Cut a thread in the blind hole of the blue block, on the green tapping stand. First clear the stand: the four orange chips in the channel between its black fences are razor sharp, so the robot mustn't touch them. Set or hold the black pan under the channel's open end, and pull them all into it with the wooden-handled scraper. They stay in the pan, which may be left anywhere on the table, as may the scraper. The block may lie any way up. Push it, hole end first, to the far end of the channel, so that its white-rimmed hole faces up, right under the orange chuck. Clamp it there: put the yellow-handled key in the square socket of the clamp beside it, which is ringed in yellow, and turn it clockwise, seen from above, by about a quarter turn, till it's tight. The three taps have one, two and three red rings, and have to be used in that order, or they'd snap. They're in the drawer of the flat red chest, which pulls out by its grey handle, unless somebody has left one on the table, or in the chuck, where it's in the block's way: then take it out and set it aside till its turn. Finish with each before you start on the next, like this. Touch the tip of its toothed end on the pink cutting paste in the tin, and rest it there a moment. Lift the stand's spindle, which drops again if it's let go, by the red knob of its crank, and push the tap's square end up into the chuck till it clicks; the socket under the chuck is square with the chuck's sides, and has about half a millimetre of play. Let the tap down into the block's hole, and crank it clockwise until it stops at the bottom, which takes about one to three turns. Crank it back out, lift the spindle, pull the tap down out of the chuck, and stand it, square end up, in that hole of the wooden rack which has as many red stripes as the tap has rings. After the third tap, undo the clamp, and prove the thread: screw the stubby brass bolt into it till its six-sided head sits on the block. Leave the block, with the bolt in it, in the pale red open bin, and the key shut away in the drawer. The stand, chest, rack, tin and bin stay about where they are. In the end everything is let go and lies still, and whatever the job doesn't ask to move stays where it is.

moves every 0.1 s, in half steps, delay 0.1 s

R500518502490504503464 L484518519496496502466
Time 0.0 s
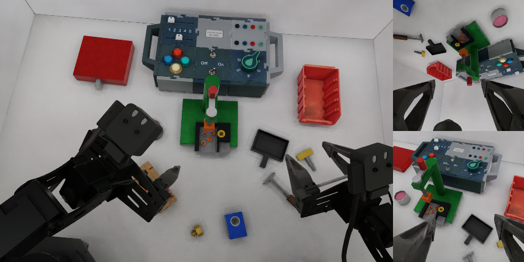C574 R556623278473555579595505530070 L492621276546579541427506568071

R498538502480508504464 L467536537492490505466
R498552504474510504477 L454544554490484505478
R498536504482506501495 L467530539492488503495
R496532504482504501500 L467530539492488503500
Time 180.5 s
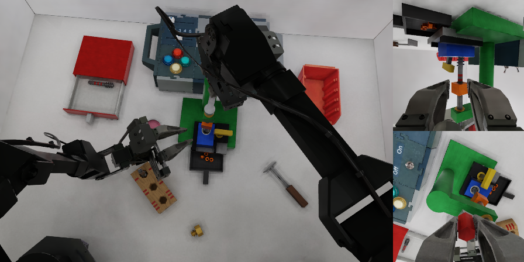C574 R516640315500600501533500406018 L504669298587528539459501591026

R461492491
R475484492
R488470495 L508490505500504502500
R490464497 L517482511498506506500
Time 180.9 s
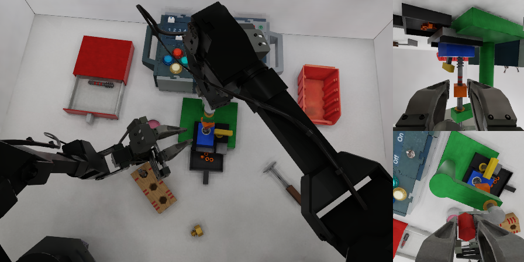C574 R512638314501600500534499406018 L504669298588528539459501591026

R488464495 L522474518498508506500
R488464495 L526470522500510506500
R488476495 L536478521502508504500
R488490495 L540486519
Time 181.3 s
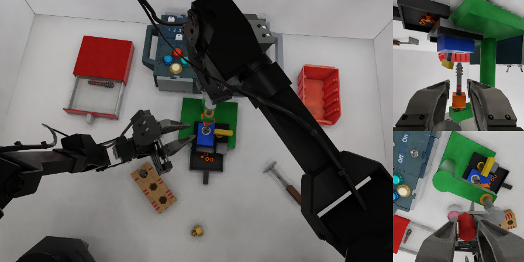C574 R512632314501600500534499406018 L506666301588532535462502592026

R488498495 L540490517
R488500495 L527492514
R488500495 L523496514
R486498495 L521498514
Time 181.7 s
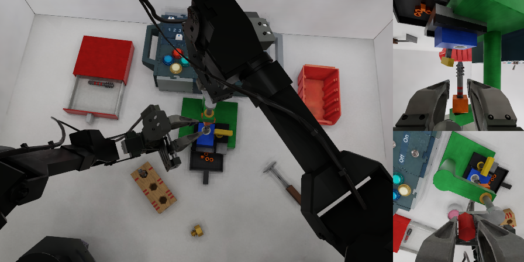C574 R512632314501600500534499406018 L511665302588533534464501593026

R488500497 L523500512
R490500495 L523502510
R494500498 L523504510
L523506510
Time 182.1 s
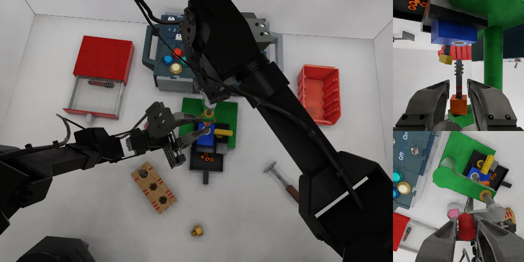C574 R511631314501600500534499406018 L514664304588532535463500593026

L517504509
L512504505
L508504505
L506504505
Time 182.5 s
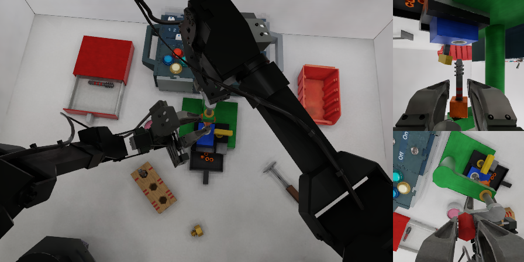C574 R511632314501600499534499406018 L515664304588532535463500593026

L508504505
L506506503
L506504503
hold
hold
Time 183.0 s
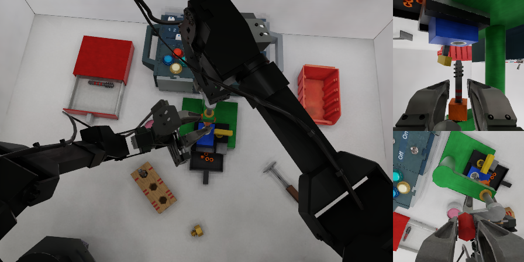C574 R511632314501600499534499406018 L516665305588532534463500593026

hold
hold
hold
L500500500500500500474
L500498500500500500474
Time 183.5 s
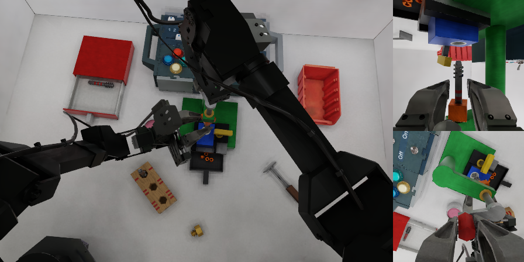C574 R511632314501600499534499406018 L516665305588532534463500593020

L500498500500500500486
L500498500500500500491
L500500498500500500491
L500500498500500500491
L498508498
L498514500
L496518498
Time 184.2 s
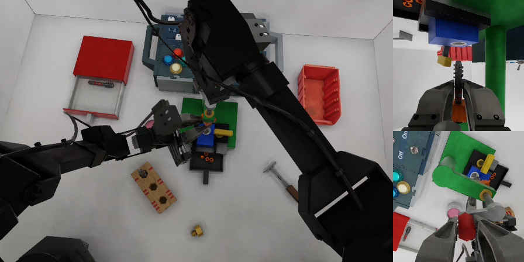C574 R511632314501600499534499406018 L516665305588532534463501593010

L496522498
L496520500
L496518500
L494516500
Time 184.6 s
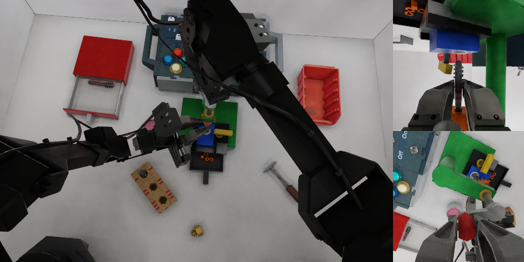C574 R510632314501600499534499406018 L516669304588533534463501593010

L494510502
L496502502
hold
L496500504
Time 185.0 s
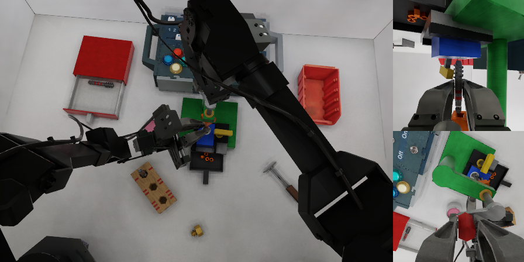C574 R510632314501600499534499406018 L516670304588533534464502593010

L496500504
L496498504
hold
L496500504
hold
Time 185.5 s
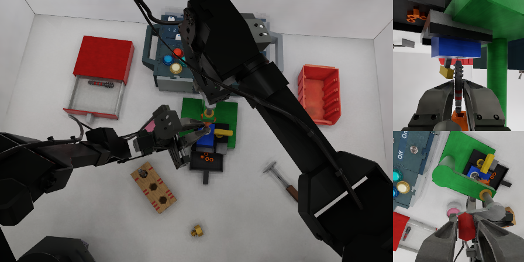C574 R510632314501600499534499406018 L516670304588532534464501593010

L496500504
hold
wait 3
L473498486
L446498474
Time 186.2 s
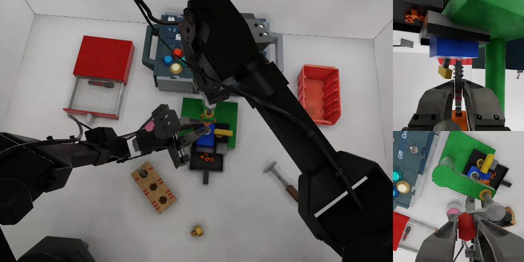C574 R510632314501600499534499406018 L515670304588532534464501593010

L439496471
L455480464500486500491
L474470452500476500491
L485460437502466498491
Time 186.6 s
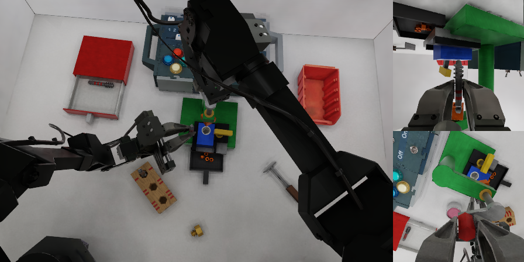C574 R510632314501600499534499406018 L506670301586533539458501591010

L490458423500460498491
L480466423500456498491
L472476428498456500491
L457494435498454500491
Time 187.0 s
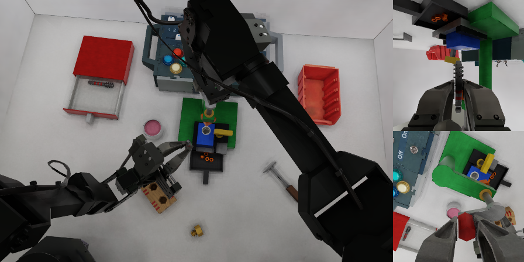C574 R510632314501600499534499406018 L504664289574532559438501578010

L447506442498454500491
L437522445500454502491
L430536450498454504491
L428540454498456504491
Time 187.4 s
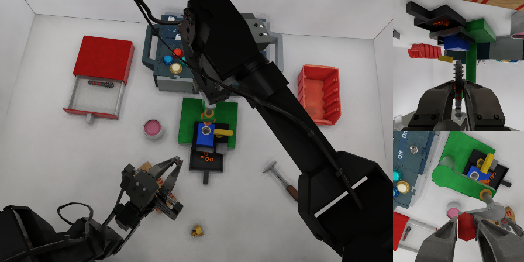C574 R510632314501600499534499406018 L497664280556531577419502558010

L435536461498462504491
L443530467500470504491
L458520479500482504491
L464516483500484504491
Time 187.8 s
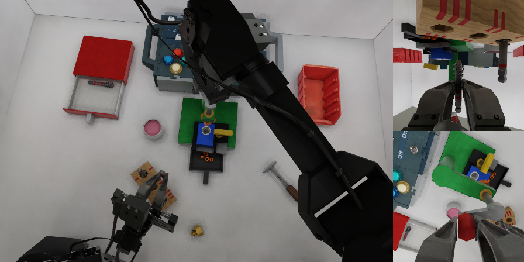C574 R510632314501600499534499406018 L489670274539531587408502540010

L467516485498484504491
L472516480498486502491
L476514482498490502491
L477514486498492502491
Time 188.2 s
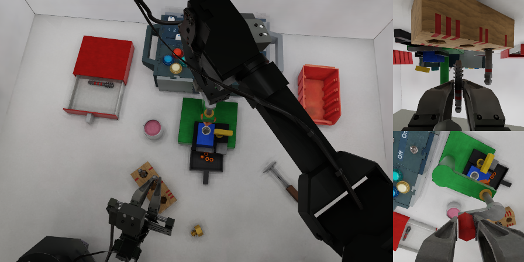C574 R510632314501600499534499406018 L484672272530531590405502531010

L479512488498492504491
L479512488498490504491
L479512488498490502491
L483510489
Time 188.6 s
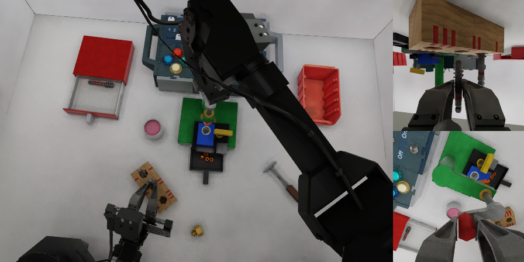C574 R510632314501600499534499406018 L482673270525532592403502526010

L487506493
L490504497
R502496502 L494502497
L494502497
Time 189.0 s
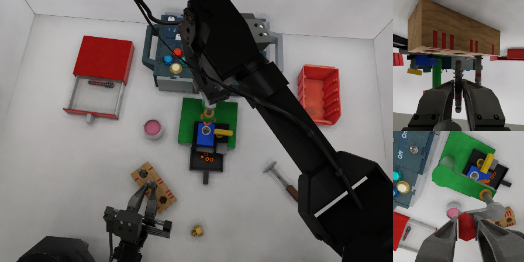C574 R510632314501600499534499406018 L481674270523532592403502524010

L494504497
L494504497
L496500498
L496500498
L494500500
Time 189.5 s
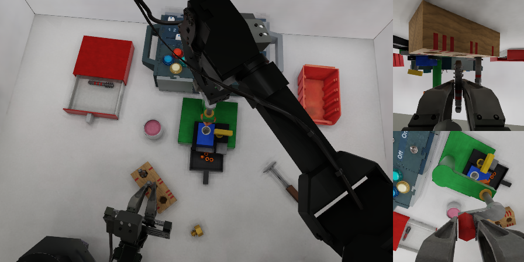C574 R510632314501600499534499406018 L481674269523532592403502524010

L496500500
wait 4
L500502500
L500504502500500498491
L500512502
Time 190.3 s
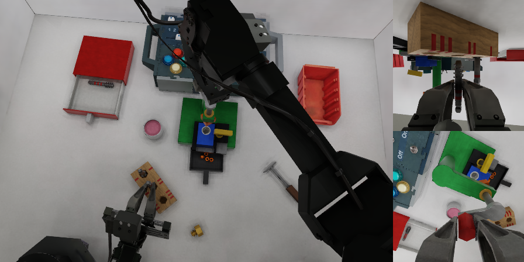C574 R510632314501600499534499406018 L480675269523533592403502524010

L500520502
L498518502
L500514502
L504508500
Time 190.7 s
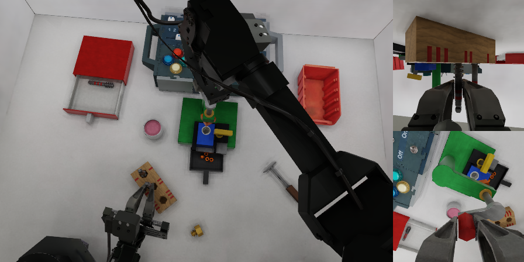C574 R510632314501600499534499406018 L479678269524533591403501525010

L508506497
L508506497
L514504499
L514506503
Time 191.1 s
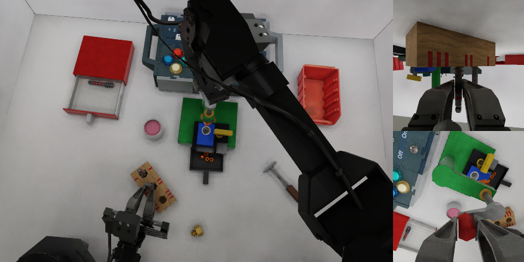C574 R510632314501600499534499406018 L479678269523532592403501524010

L511506507
L505506508
L499504508
R502496502 L500502502
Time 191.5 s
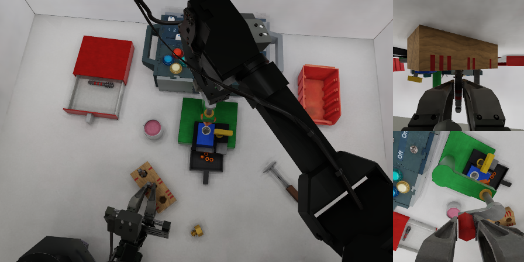C574 R510632314501600499534499406018 L480679270524533591403502525010

L498504500
L502504500
L506506500
L506506500
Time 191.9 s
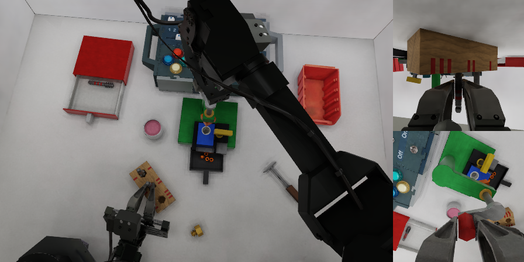C574 R510632314501600499534499406018 L479680270523533592403502524010

L506506500
L506502500
L506502500
L508500501
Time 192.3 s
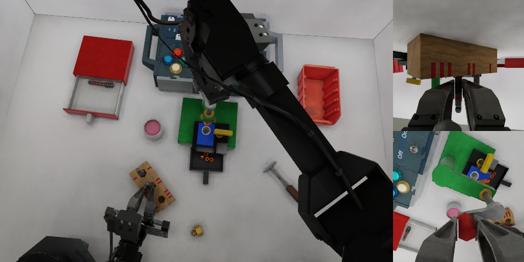C574 R510632314501600499534499406018 L479681270523533592403501524010

L508500499
L508500499
L508500499
L506498500
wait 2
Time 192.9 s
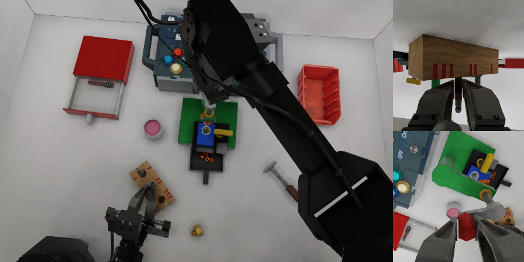C574 R510632314501600499534499406018 L480681270523533592403502524010

hold
hold
hold
R500496502
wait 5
L502500500500502498517
L500500500500500500517
R502496502 L502500500500500500514
hold
hold
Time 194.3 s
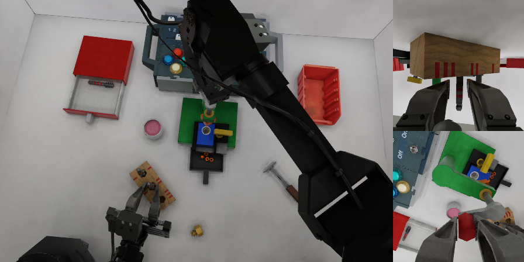C574 R510632314501600499534499406018 L480681270524532592403503524025

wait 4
L494488474498500498500
L490478447496502498500
L498470452487500487500
L502468474478496476500
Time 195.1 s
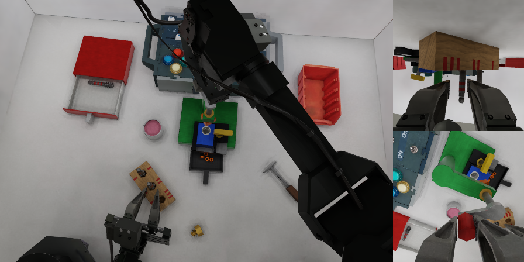C574 R510632314501600499534499406018 L481679264525534591403506525025

L496466498473488470500
L500466504473486466500
L502466506475488466500
L506468503475490466500
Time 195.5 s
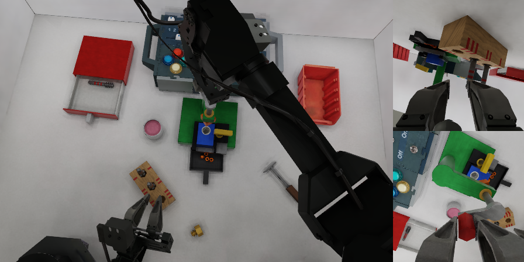C574 R510632314501600499534499406018 L483672262529542586406528518025

L508466505475490466500
L510464505475492464500
L510464505475492462500
L512464503477494462500
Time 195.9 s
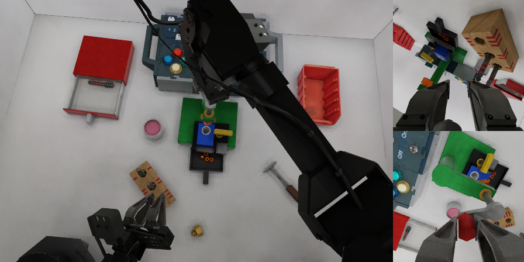C574 R510632314501600499534499406018 L486665262534548581414551507025

L512464505477496464500
L512462505479496464500
R500496502 L509460509479498464500
L509460511479500462500
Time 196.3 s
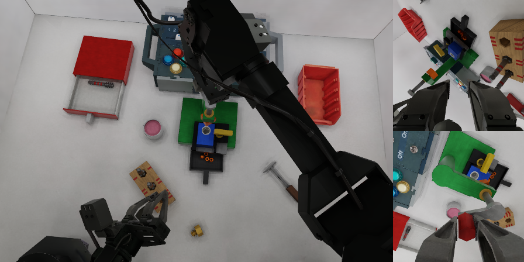C574 R510632314501600499534499406018 L489658262544549575429571496025

L500460522479496464500
L492460529479492468500
L479460540480484472500
L464464551480476476500
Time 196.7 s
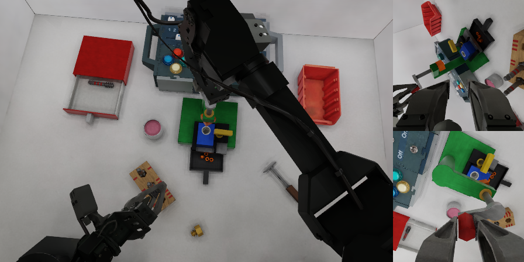C574 R510632314501600499534499406018 L488649267553547571451585481025

L457470560484472479500
L453476566487472483500
L461480559491478487500
L462488553486476495500
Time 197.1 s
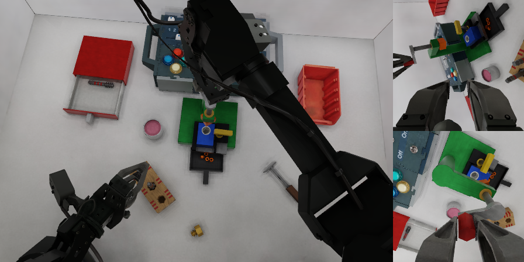C574 R510632314501600499534499406018 L480645275547548574465587466025

L468496547478476504500
L483498532477480508500
L493498519476482506500
L503500510478484506500
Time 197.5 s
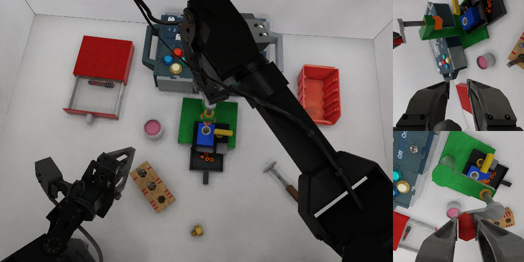C574 R510632314501600499534499406018 L474644281536557574466582453025

L505502508479486508500
L504504506473484512500
L504504506465482517500
L504502504461478519500
